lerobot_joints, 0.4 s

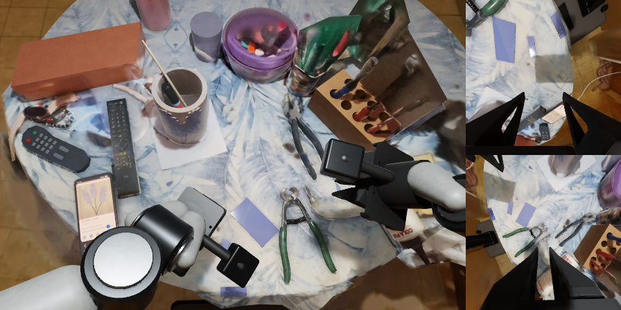R joints -44 60 -57 -121 24 47 -32, 419 -125 181, 20 36 -91, 95 -32 8, 19. L joints -51 50 -78 -114 -28 24 -65, 363 111 110, 0 0 -100, -82 58 0, 66. Camera 308 68 638, 34 -6 -94, -3 -100 5
{"right_j1.pos": -43.7, "right_j2.pos": 60.2, "right_j3.pos": -57.0, "right_j4.pos": -121.3, "right_j5.pos": 24.5, "right_j6.pos": 46.9, "right_j7.pos": -32.1, "right_grip.pos": 21, "left_j1.pos": -51.1, "left_j2.pos": 50.1, "left_j3.pos": -78.4, "left_j4.pos": -113.9, "left_j5.pos": -28.0, "left_j6.pos": 24.3, "left_j7.pos": -65.1, "left_grip.pos": 73}

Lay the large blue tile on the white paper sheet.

{"right_j1.pos": -50.2, "right_j2.pos": 63.8, "right_j3.pos": -64.3, "right_j4.pos": -123.8, "right_j5.pos": 17.5, "right_j6.pos": 52.6, "right_j7.pos": -39.8, "right_grip.pos": 22, "left_j1.pos": -48.5, "left_j2.pos": 37.2, "left_j3.pos": -77.5, "left_j4.pos": -104.2, "left_j5.pos": -32.2, "left_j6.pos": 22.0, "left_j7.pos": -67.6, "left_grip.pos": 74}
